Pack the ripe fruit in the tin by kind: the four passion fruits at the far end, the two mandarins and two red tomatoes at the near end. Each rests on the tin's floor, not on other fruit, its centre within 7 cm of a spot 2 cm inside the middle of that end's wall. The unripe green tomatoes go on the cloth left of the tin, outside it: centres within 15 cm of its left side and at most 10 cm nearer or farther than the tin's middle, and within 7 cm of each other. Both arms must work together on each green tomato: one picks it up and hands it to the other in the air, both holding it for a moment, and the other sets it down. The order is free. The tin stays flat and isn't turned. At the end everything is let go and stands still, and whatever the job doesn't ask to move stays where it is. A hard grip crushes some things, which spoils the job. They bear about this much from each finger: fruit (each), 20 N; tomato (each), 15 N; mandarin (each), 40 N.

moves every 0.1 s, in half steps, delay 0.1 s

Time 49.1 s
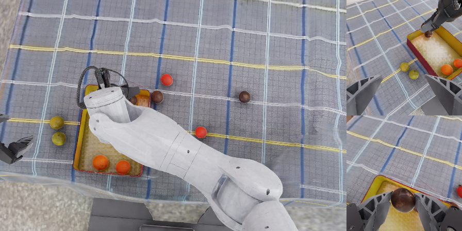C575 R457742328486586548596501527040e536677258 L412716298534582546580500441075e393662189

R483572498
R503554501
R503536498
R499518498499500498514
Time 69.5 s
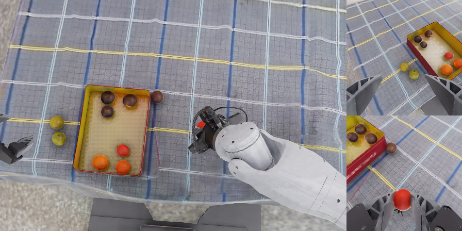C575 R522738305471587541582500557026e603661238 L412716298534582546580500441075e393662189

R497498499
R497498499
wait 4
R474498494
R448498490499502498500
R409498481496504500500
R384498478496504500500
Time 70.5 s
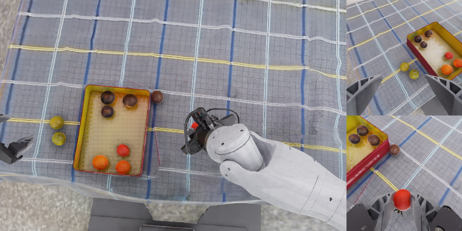C575 R513737303474587541583499555026e596666241 L412716298534582546580500441075e393662189

R368496478496506500500
R365498478496508500500
R362498475496510500500
R363500474495510499500
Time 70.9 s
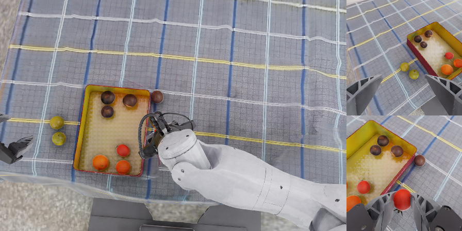C575 R488736300478588541587499549026e576678248 L412716298534582546580500441075e393662189

R360502472493508499500e362530528
R361502473493508499500e361516522
R385536480496508498500
R406568484496506498500
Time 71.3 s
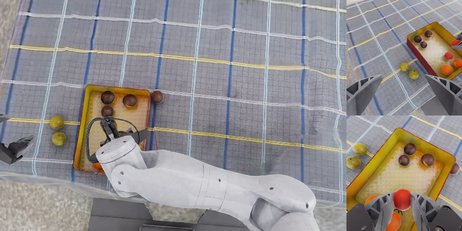C575 R461738295480590540590501544026e552683251 L412716298534582546580500441075e393662189

R454582487495504496500
R484570493
R503552498
R502536496
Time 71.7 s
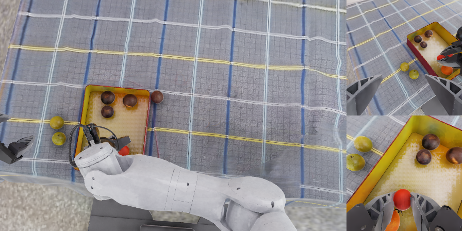C575 R455751294482591538591500542026e542684251 L412716298534582546580500441075e393662189

R499518498500500500515
R501510497500500500515
R502506499500500500509
R502504499
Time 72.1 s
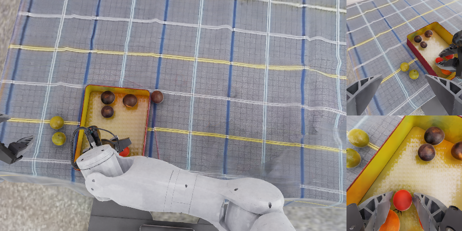C575 R455754294482590539591500542039e542685250 L412716298534582546580500441075e393662189

R503504501
R503504501
R503504501
hold
hold
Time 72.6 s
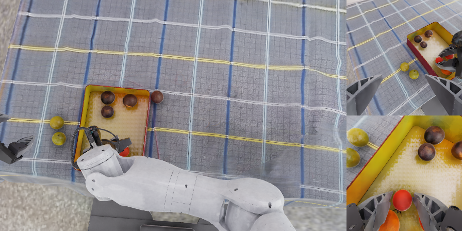C575 R455754294482591538591500542040e542684250 L412716298534582546580500441075e393662189

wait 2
R499472498
R499446498
R506408510501484502512
R518384524502468503512
R542414550506464506507
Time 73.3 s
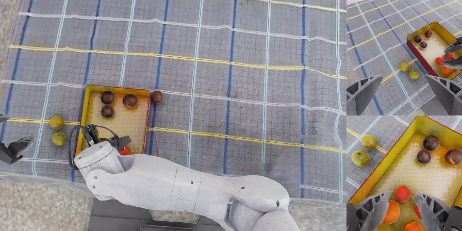C575 R457740294478591535585500553050e548682253 L412716298534582546580500441075e393662189

R557456560506462506500
R564490556505468501500
R551496549504472500500e567432549
R540502535503474501500e553428548
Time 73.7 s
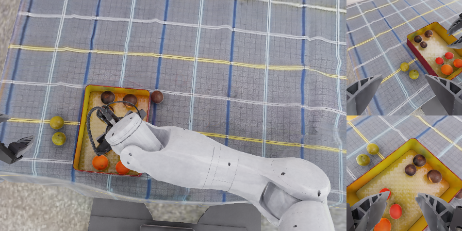C575 R466736302466590528569504572051e562673261 L412716298534582546580500441075e393662189

R545500543506476499500
R545502539505478497500
R541504536503478498500
R539504536503478501500e527430531
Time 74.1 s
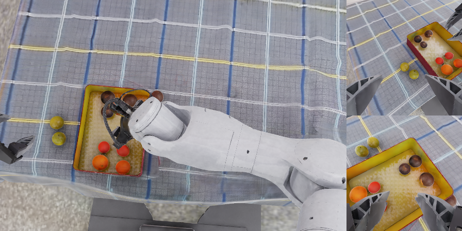C575 R473736308460589524555502584051e570661267 L412716298534582546580500441075e393662189

R542504538504478500500e522428531
R548502544505474497500
R547504542503474498500
R552506546504474500500
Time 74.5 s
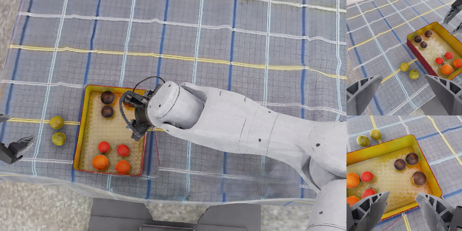C575 R479737313455588517540503592051e574652271 L412716298534582546580500441075e393662189

R555506549504472500500
R566508555504470500500
R569508560503470501500
R565510557502478499500
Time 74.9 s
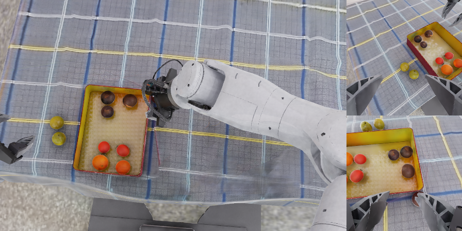C575 R490739321451587508518502598051e575645274 L412716298534582546580500441075e393662189

R554508550503484498500
R527502528502492499500
R510500513
R497496502e502506496
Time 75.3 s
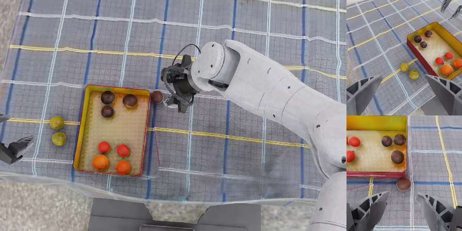C575 R499741329451587504509501600051e573643275 L412716298534582546580500441075e393662189

R497496502
R497498499
hold
hold
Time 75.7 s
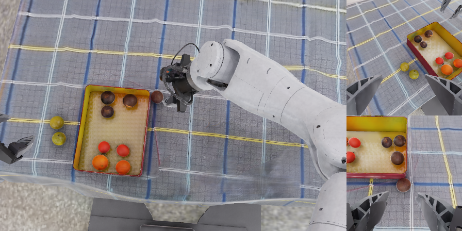C575 R498741329451587504509500600051e573644275 L412716298534582546580500441075e393662189

hold
hold
R484524500
R470550501
R462564498
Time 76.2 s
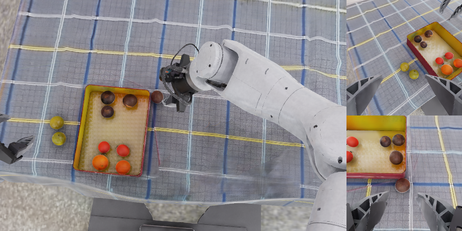C575 R497743329450587504509500600051e571645275 L412716298534582546580500441075e393662189

R465564499
R475548500502500499495
R484534500500500500495
R494516501500500500492
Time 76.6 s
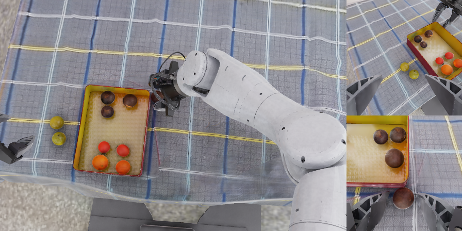C575 R490753329450587504509500600049e562652275 L412716298534582546580500441075e393662189

R497506499500500500492
R500502500500500500492
R500502500500500500492
R500502500500500500492
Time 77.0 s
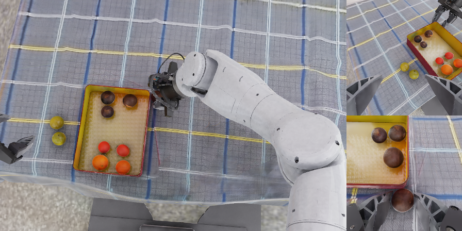C575 R490755329450587504509500600038e560653275 L412716298534582546580500441075e393662189

R500500500500500500492
R503482501500500500495
R505464501500500500495
R509436504502500499506
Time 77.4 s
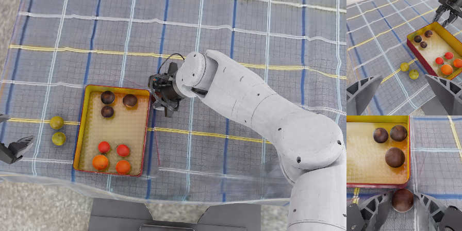C575 R490754329450587504508501600037e562652275 L412716298534582546580500441075e393662189

R513416506e552464498
R508422507e544472496
R504438507
R501466502
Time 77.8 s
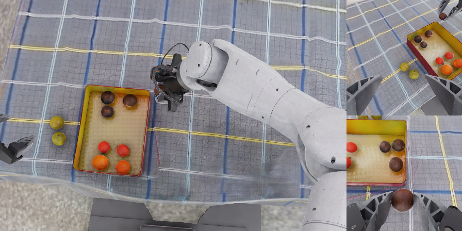C575 R493740329451587504509500600038e570647275 L412716298534582546580500441075e393662189

R501486502
R500496500
hold
hold
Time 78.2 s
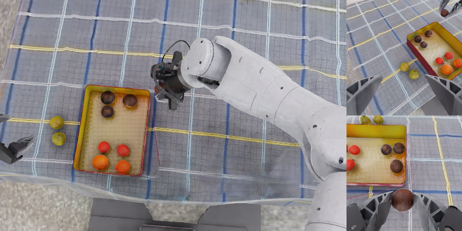C575 R493738330451587505509500600038e571646275 L412716298534582546580500441075e393662189

hold
R484496493498510501500
R470496483497520499500
R455498473497530499500
R453500469497536499500
R455500470497536499500
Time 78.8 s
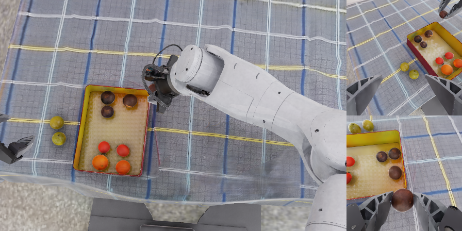C575 R487737328454588513527500596038e572648274 L412716298534582546580500441075e393662189

R461500472497534499500
R462500473497532499500
R462498473497532502500
R463498475497530502500
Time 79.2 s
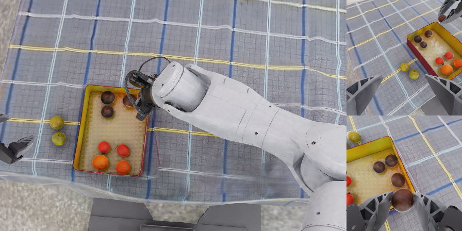C575 R481737324461589524551499586038e571657270 L412716298534582546580500441075e393662189

R466502476496528500500
R464504477496528500500e469530490
R464504477498528501500e468520495
R468508479499528498500
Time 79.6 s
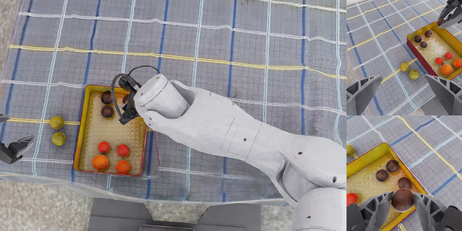C575 R476737321468590531569501572038e565666266 L412716298534582546580500441075e393662189

R464514477497532499500
R461536476496540500500
R463558475495546499500e426542475
R475570477495528499500e445528481
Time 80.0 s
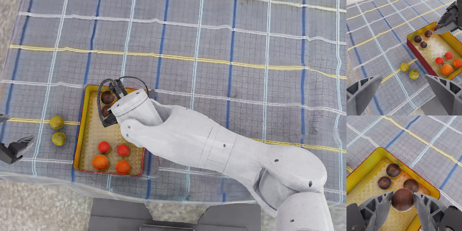C575 R470741318478590538586500551038e556672263 L412716298534582546580500441075e393662189

R487570485497508499500
R501556495
R501538495
R499520498499500498514
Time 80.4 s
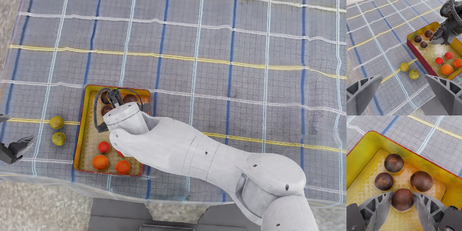C575 R467752316481591538590500544038e549676261 L412716298534582546580500441075e393662189

R502512499499500498509
R499506498500500500505
R500504500
R502504499
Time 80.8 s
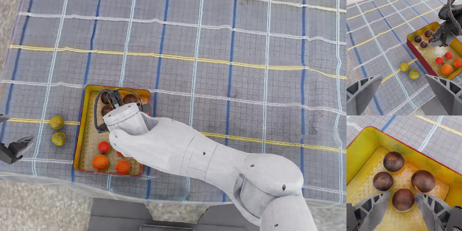C575 R467754316481591538590500544047e548676261 L412716298534582546580500441075e393662189

R502504499
R501504497
hold
hold
hold
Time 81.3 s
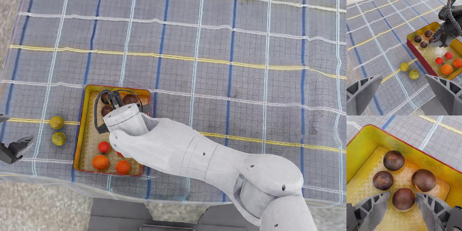C575 R467754316481591538590500544047e549676261 L412716298534582546580500441075e393662189

hold
R500478500
R500456500
R505418501
R514396504
R528388505504500502529
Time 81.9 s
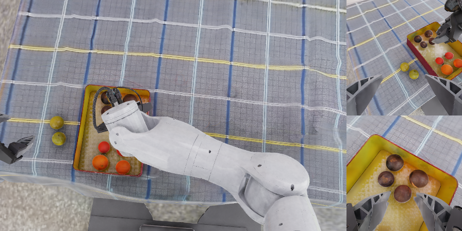C575 R470742315483591537590500543047e553675261 L412716298534582546580500441075e393662189

R538390502504500502529
R538414502503498501517
R530434504
R515466503e525472516
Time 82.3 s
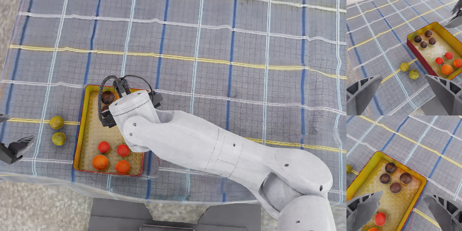C575 R477725314482591537590499544075e560672263 L412716298534582546580500441075e393662189

R503484505e513478515
R502494503
R500496500
R500496500
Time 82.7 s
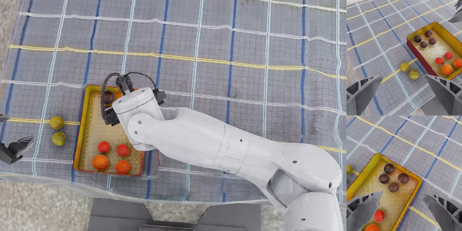C575 R477724315482591538590499544075e562669265 L412716298534582546580500441075e393662189

R498496501
hold
hold
hold
hold
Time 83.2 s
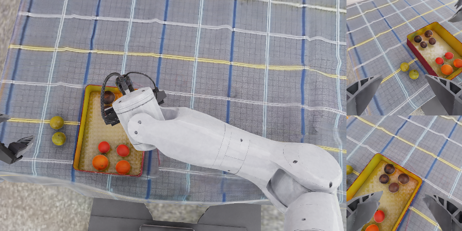C575 R477723315482591538590499544075e562669265 L412716298534582546580500441075e393662189

hold
hold
hold
hold
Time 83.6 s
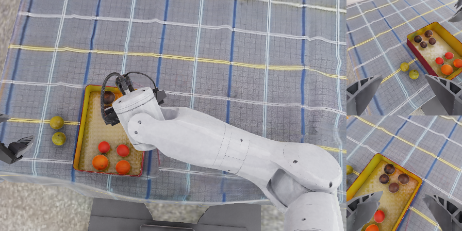C575 R477723315482591538590499544075e562669265 L412716298534582546580500441075e393662189

hold
hold
hold
hold
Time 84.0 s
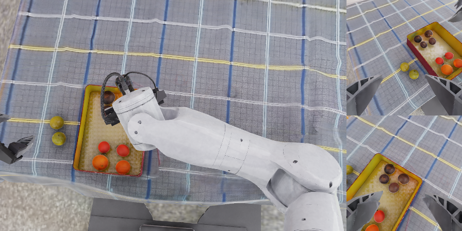C575 R477723315482591538590499544075e562669265 L412716298534582546580500441075e393662189

done
